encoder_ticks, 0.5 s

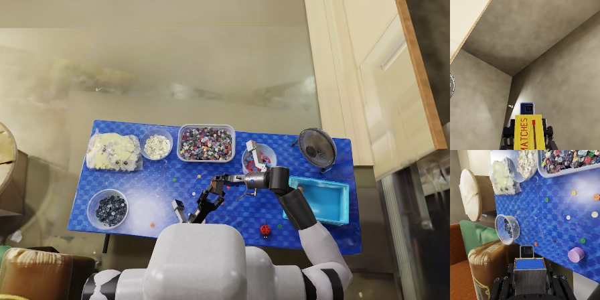R joints 3 28 -21 -105 123 53 -48, 344 -16 304, 14 76 -64, -11 -63 -77, 42. L joints 19 10 27 -70 -102 37 -57, 304 -3 297, 73 -58 37, 12 64 76, 62. Camera 58 -22 1419, 34 -2 -94, -2 -100 1
2077,2372,1810,854,3450,2652,1498,42,2269,2157,2351,1254,888,2474,1405,62

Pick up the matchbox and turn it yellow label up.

2078,2372,1810,855,3451,2651,1496,0,2269,2159,2351,1250,885,2472,1406,6
